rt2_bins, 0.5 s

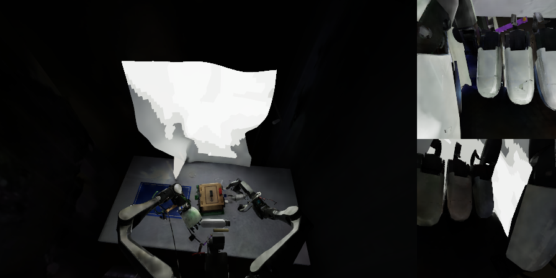R 436 -121 123, -6 96 29, -100 -5 -3, 38, tips 43 104 70, 46 40 77, 26 76 6, 41 75 -7, 54 72 -21. L 286 119 60, -33 44 -83, -72 -69 -8, 4, tips 45 -85 64, 44 -55 66, 25 -71 7, 30 -78 -18, 50 -69 -22. Camera -42 23 1209, 64 -3 -77, -3 -100 1

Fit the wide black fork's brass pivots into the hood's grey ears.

0 131 93 169 141 138 165 131 128 129 128 128 127 128 128 128 128 128 128 128 128 128 128 121 123 135 145 154 164 255 128 128 128 128 128 128 128 128 128 128 128 128 128 128 128
